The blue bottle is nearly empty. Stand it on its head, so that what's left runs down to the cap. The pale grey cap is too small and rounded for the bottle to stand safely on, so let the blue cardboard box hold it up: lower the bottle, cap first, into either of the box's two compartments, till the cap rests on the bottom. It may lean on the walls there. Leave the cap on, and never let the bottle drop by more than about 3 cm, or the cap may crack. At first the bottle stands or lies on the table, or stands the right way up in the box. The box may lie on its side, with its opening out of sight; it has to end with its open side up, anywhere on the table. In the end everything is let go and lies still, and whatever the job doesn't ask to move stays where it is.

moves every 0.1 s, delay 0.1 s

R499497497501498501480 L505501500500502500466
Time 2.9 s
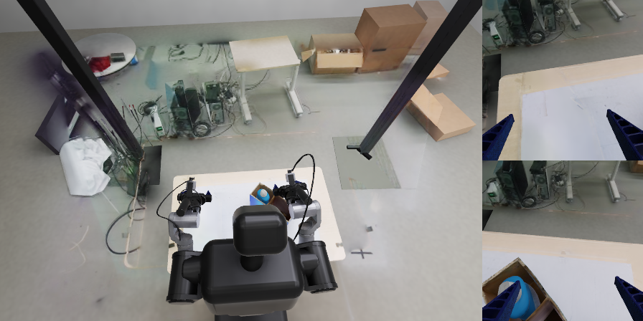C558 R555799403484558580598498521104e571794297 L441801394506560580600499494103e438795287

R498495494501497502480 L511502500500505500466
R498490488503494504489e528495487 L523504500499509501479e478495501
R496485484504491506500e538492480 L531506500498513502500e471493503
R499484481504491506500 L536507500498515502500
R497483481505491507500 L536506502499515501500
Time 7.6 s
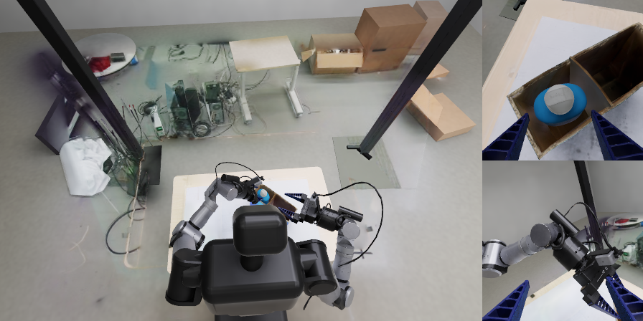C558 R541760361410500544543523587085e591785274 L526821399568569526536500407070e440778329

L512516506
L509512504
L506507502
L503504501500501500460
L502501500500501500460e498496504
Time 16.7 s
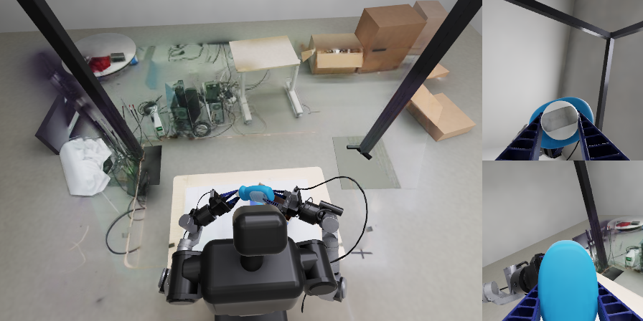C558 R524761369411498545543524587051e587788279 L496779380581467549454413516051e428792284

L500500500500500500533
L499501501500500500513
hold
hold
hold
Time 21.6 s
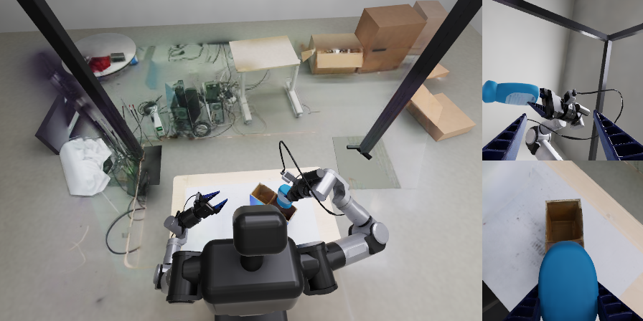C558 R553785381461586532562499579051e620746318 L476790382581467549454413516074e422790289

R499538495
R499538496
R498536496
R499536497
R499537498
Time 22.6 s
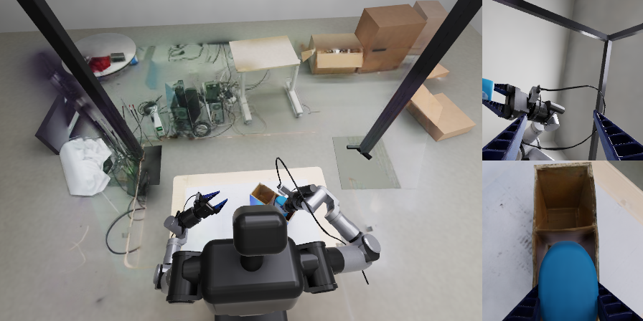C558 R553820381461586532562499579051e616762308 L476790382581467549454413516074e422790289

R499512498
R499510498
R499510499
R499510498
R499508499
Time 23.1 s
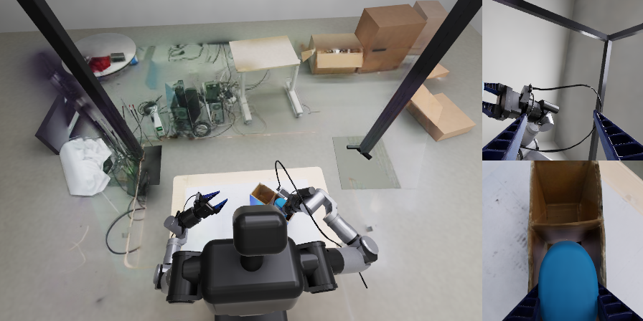C558 R553825380461586532562499579051e615764306 L476790382581467549454413516074e422790289

R499508499
R499508498
R499506498
R499505499
R499505499
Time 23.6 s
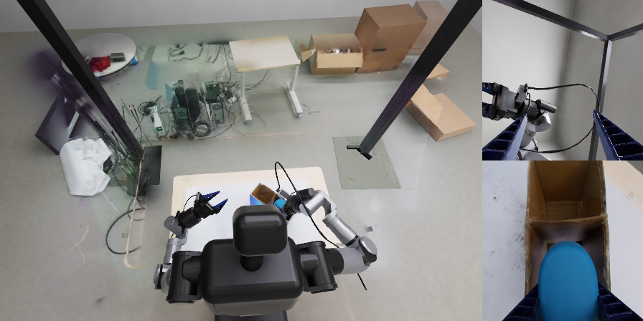C558 R553827381461586532562499579051e615765306 L476790382581467549454413516074e422790289

R499504498
R499502498
hold
hold
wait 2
R500500500500501500524
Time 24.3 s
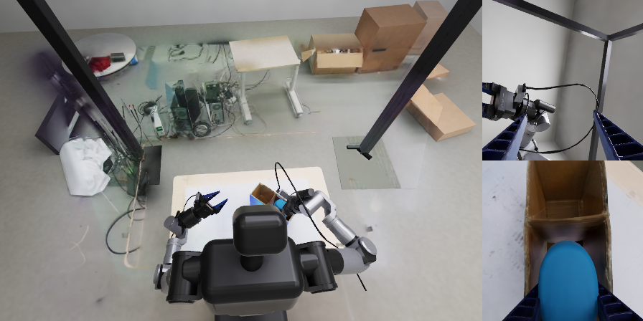C558 R553828380460586532562500579051e614765305 L476790382581467549454413516074e422790289

R500500500500501500524
R499500499500500500520
hold
hold
hold
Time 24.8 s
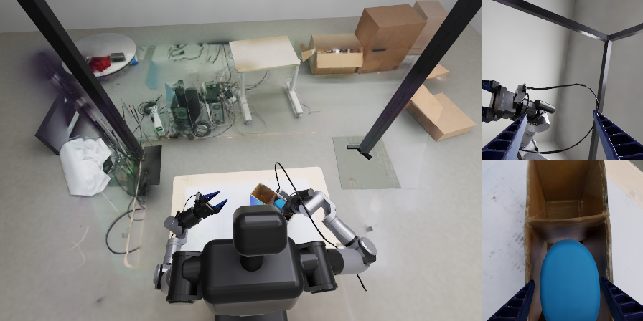C558 R552828380460586532562499578073e615765305 L476790382581467549454413516074e422790289

hold
R501494500
R501488499
R503474500
R503464499
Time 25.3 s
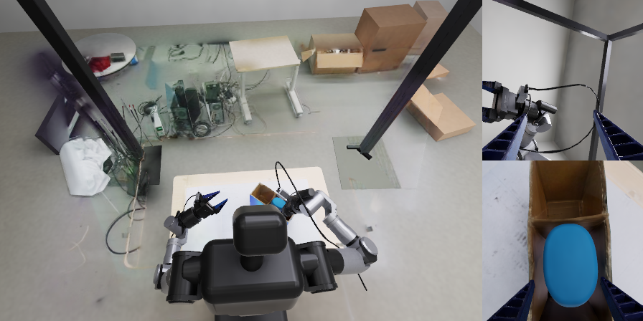C558 R553822379460586531563501578073e616762306 L476790382581467549454413516074e422790289

R504459501
R504460500
R503469501
R502479501
R501490501
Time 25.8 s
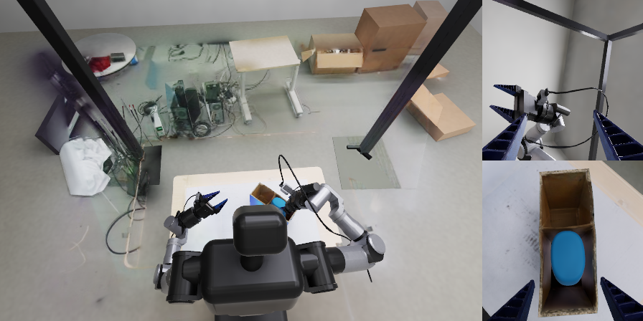C558 R554807378460586532562500578073e619756308 L476790382581467549454413516074e422790289

R501496502
hold
hold
hold
hold
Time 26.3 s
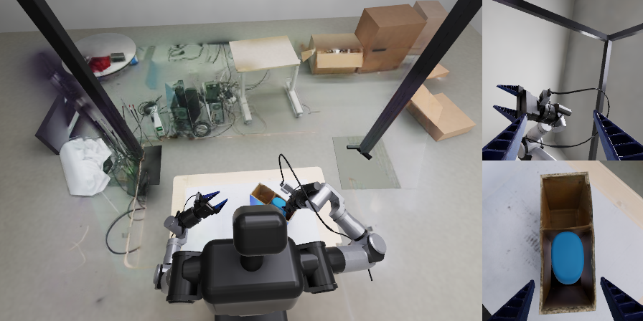C558 R554807378460586532562500578073e620756308 L476790382581467549454413516074e422790289

hold
hold
hold
hold
hold
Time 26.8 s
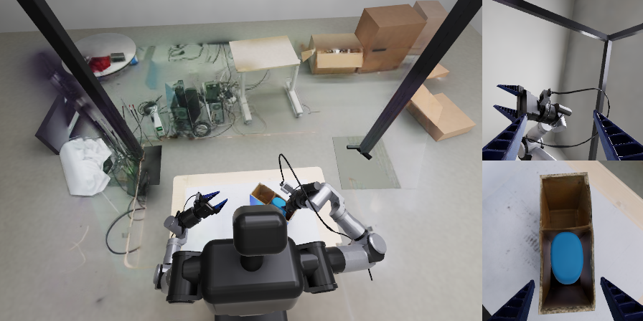C558 R554807379461586532562500578073e620756308 L476790382581467549454413516074e422790289

hold
hold
hold
hold
hold
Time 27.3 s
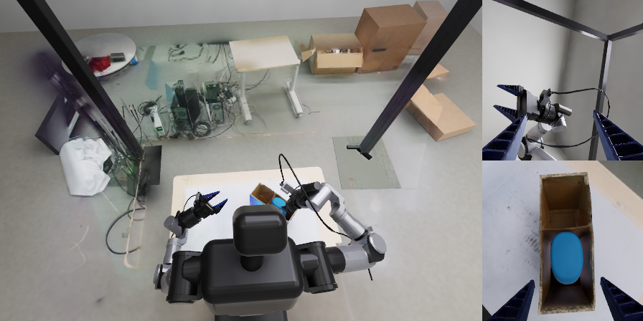C558 R554807379461586532562500578073e620756308 L476790382581467549454413516074e422790289

done
